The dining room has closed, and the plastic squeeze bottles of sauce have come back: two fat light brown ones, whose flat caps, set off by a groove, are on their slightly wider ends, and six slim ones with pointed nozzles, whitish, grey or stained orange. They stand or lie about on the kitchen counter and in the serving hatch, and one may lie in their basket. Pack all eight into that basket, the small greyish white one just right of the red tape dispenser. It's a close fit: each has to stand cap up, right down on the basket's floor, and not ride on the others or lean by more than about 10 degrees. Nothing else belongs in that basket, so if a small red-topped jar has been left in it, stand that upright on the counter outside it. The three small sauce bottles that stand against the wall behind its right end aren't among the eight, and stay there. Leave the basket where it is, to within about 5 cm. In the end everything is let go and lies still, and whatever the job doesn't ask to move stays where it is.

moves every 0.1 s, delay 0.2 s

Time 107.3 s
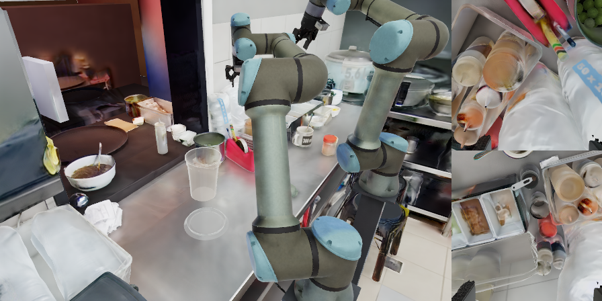C529 R585562614479593530418500443087 L516593580504592539401500511074

L427505483499485500500
L429517484500486500500
L430522484500488500500
L433528485501489500500
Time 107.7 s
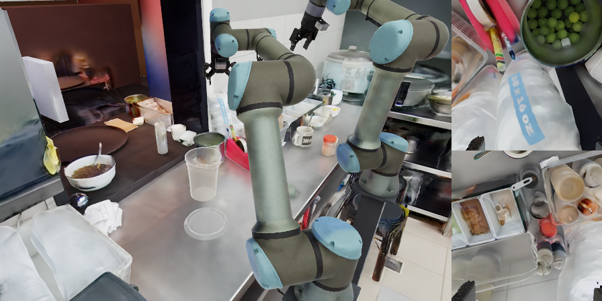C529 R585562614479593530418500443087 L487592573496592539401500490082

L433532485500488500500
L434534485501488500505
L434534485500489500505
L434533485501491500505
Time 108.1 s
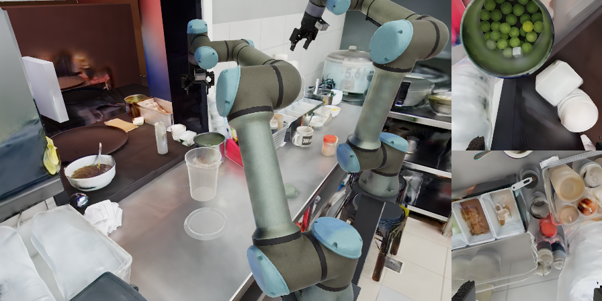C529 R585562614479593530418500443087 L465601569491592539403500477082

L434533485501491500500
L437531486501493501500
L441530487500494500500
L455523490
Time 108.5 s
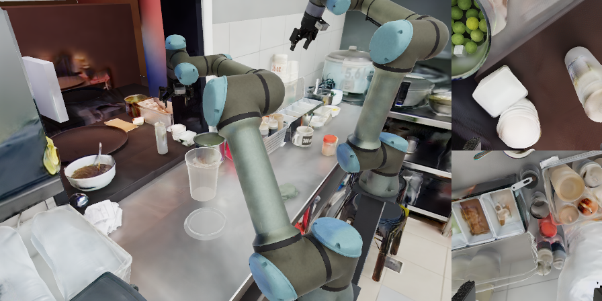C529 R585562614479593530418500443087 L441613563486591538406500466087

L466517492
L485508496
L493503499
hold
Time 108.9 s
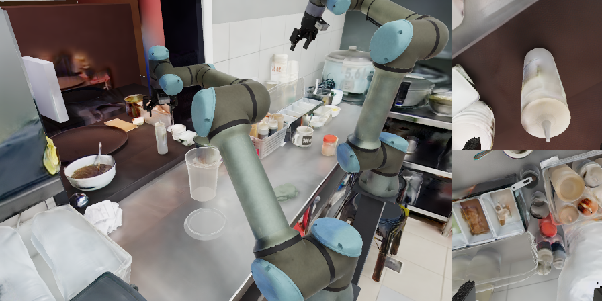C529 R585562614479593530418500443087 L426621560485591537408500462087

hold
hold
hold
L499511501500500500495
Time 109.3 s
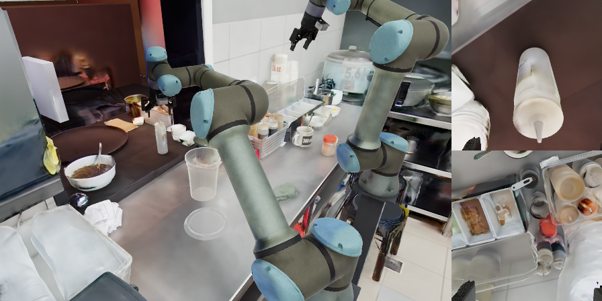C529 R585562614479593530418500443087 L425622560485592537408500462087

L498521501500500500495
L498532503500500500489
L498534503500500500494
L498530503500500500492
L498523503
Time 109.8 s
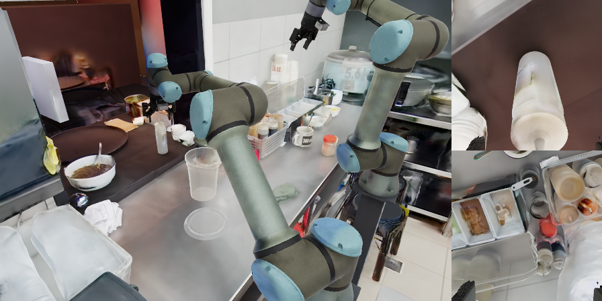C529 R585562614479593530418500443087 L424629561485592537408500462079

L499512502
L499505501
hold
hold
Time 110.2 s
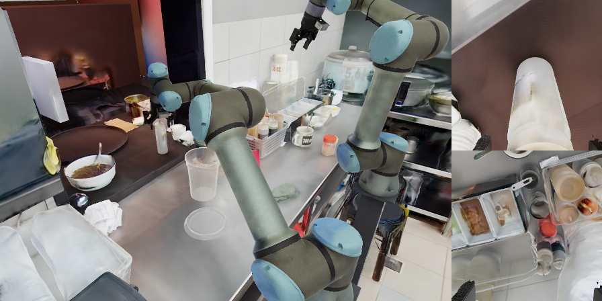C529 R585562614479593530418500443087 L424637562485592537408500462073

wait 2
L500500500500500500460
L500500500500500500460
L500500500500500500460
L500500500500500500460
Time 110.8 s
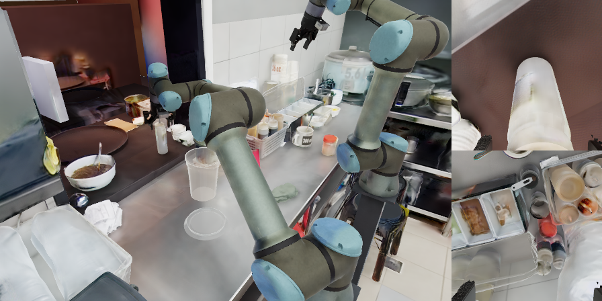C529 R585562614479593530418500443087 L424637562485592537408500462056

L500500500500500500460
L500500500500500500460
L500489500500500500460
L500478499
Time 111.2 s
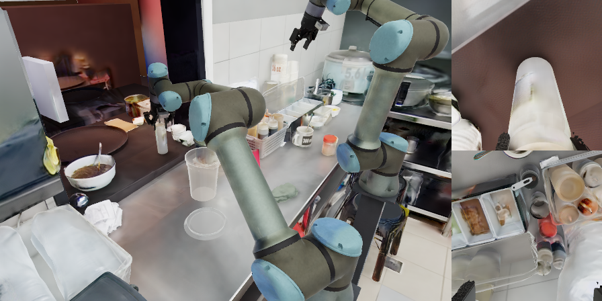C529 R585562614479593530418500443087 L424637562485592537408500462046

L507464499
L513456498501501501490
L532451495501502501490
L546450492501504501490
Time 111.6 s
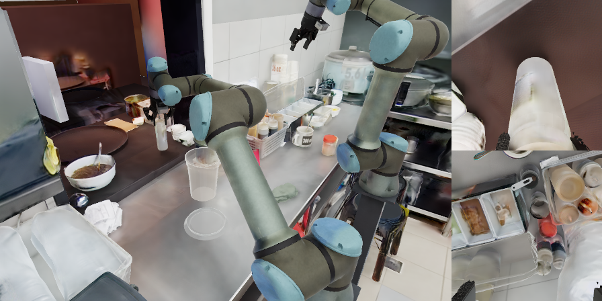C529 R585562614479593530418500443087 L426627561485592537407500462046

L560452489500504500490
L563454488500504500490
L566458487500504500490
L567459487501505500490
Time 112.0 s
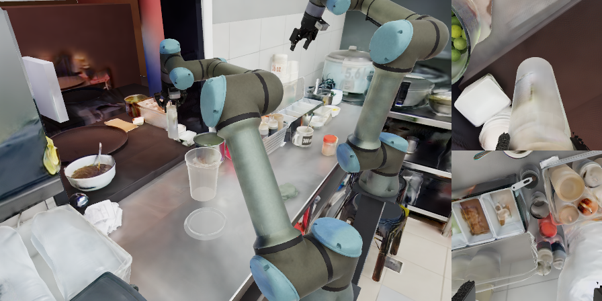C529 R585562614479593530418500443087 L445611558487592538406500467046

L568461489501506500490
L569463490500507500490
L571468495500507501490
L573473498500507501490
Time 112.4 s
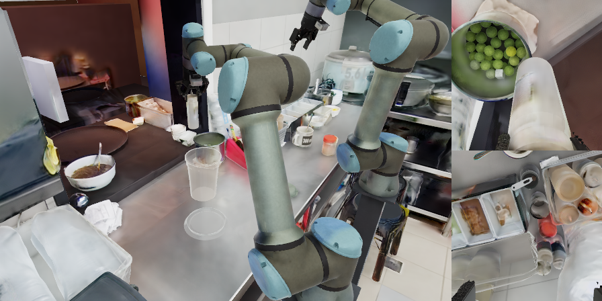C529 R585562614479593530418500443087 L467599554489592539404500473046

L575482506501507500490
L575487510501507500490
L575497517501507500490
L574502521501506500490
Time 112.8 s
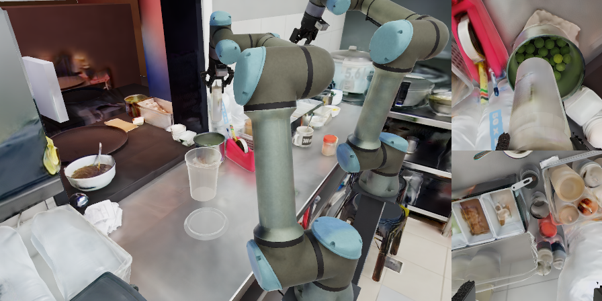C529 R585562614479593530418500443087 L497591554493592540402500483046

L571509525500505500490
L570512527500504500490
L562514526
L556512525501502500490
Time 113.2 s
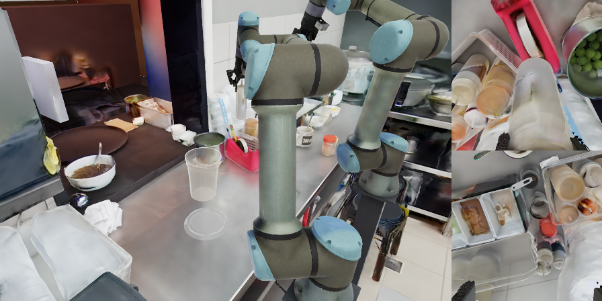C529 R585562614479593530418500443087 L520593561496592540401500489046

L540508518
L531506514
L514502506
L506500503
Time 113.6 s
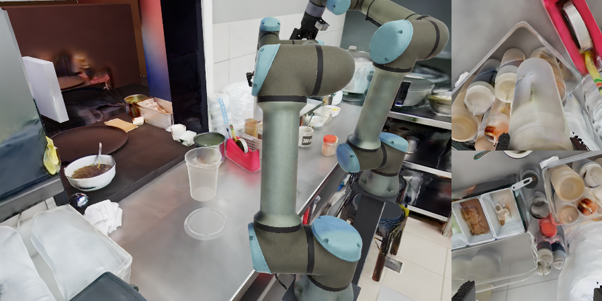C529 R585562614479593530418500443087 L539598569497591540400500491046

hold
hold
L500509500
L500520499
L500531498
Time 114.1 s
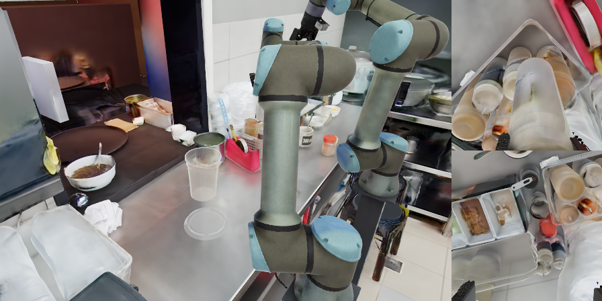C529 R585562614479593530418500443087 L542599570497591541400500491046

L501535499
L501537500
L501538500
L500538500
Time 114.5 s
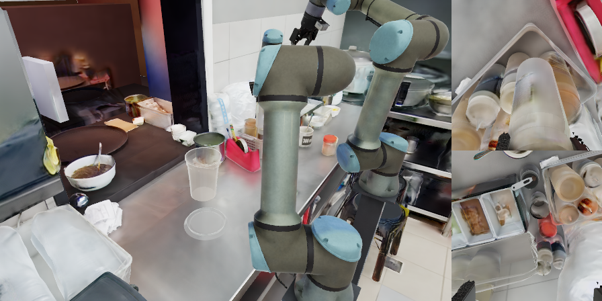C529 R585562614479593530418500443087 L542611570497591541400500491046

L501538501
L501537502
L501538503
L501538503
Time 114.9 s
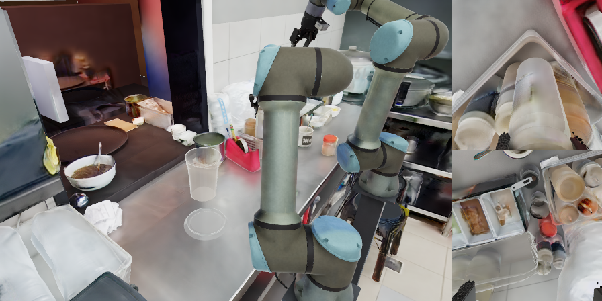C529 R585562614479593530418500443087 L542623570497591541400500491046

L501538503
L501537502
L501537501
L501529500
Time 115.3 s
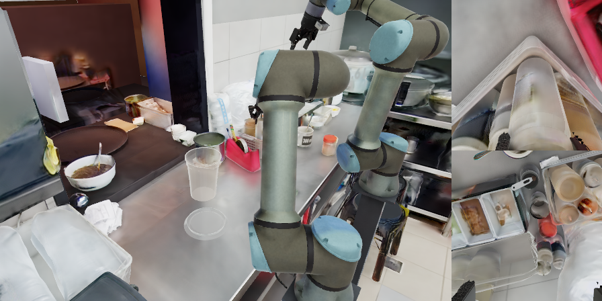C529 R585562614479593530418500443087 L542638571497591541400500491046

L501522500
L501510500
L501505500
hold
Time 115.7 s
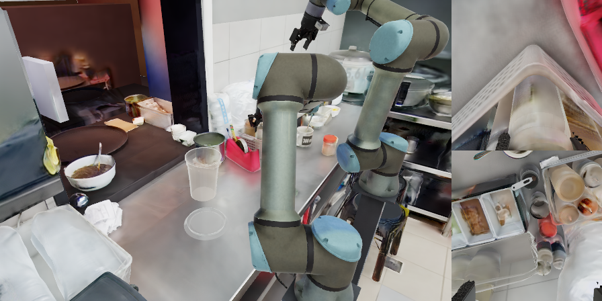C529 R585562614479593530418500443087 L542647571497591541400500491046

hold
L500501500500500500514
L500501500500500500512
L500501500500500500512
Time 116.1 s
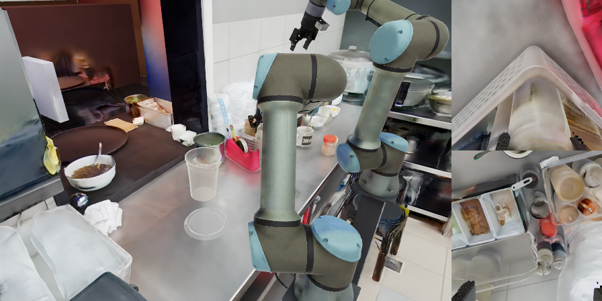C529 R585562614479593530418500443087 L542647571497591541400500491046

L500500500500500500507
L500489500
L500478500
L500458500
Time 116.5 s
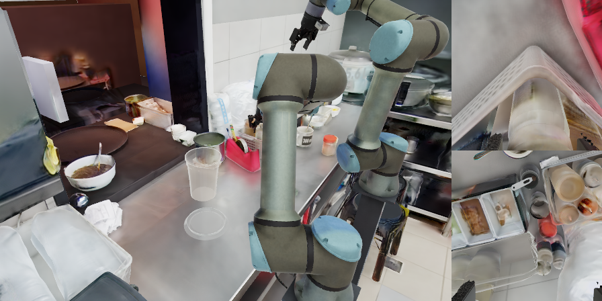C529 R585562614479593530418500443087 L542647571497591541400500491058

L500448500
L501433497508504500512
L501426493516508500512
L502423489521510500526
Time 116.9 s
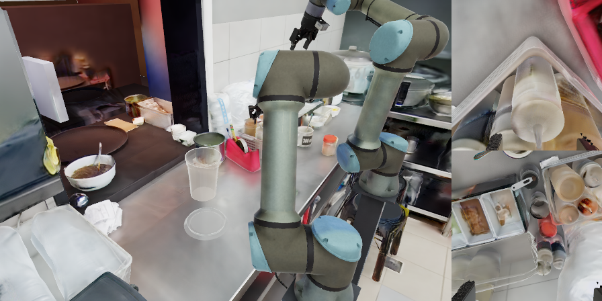C529 R585562614479593530418500443087 L542630571497591542400500492058

L501427487520509501515
L501445488514507501517
L500459490509504501500
L500480495503502500500
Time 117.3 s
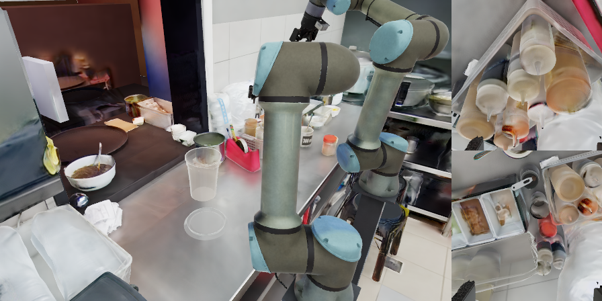C529 R585562614479593530418500443087 L543604567503578563400500504084

L500490498
hold
hold
hold
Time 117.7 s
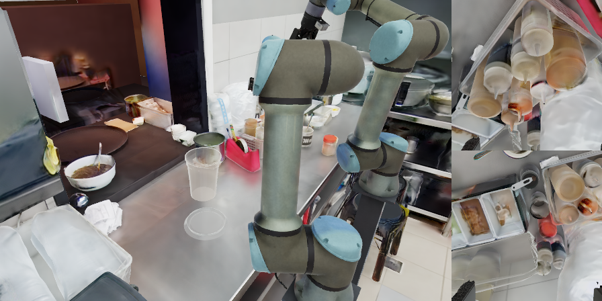C529 R585562614479593530418500443087 L543599566504576565400500506088

hold
hold
hold
hold
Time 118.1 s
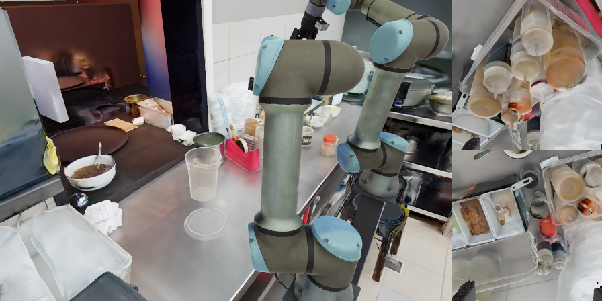C529 R585562614479593530418500443087 L543599566504576565400500506088

hold
hold
hold
hold
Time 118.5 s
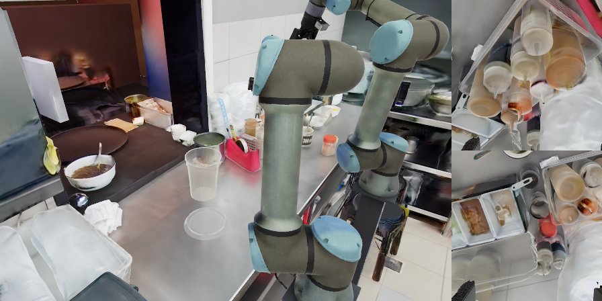C529 R585562614479593530418500443087 L543599566504576565400500506088

hold
hold
hold
hold
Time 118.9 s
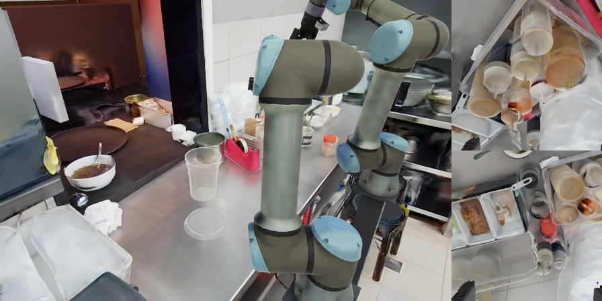C529 R585562614479593530418500443087 L543599566504576565400500506088

done
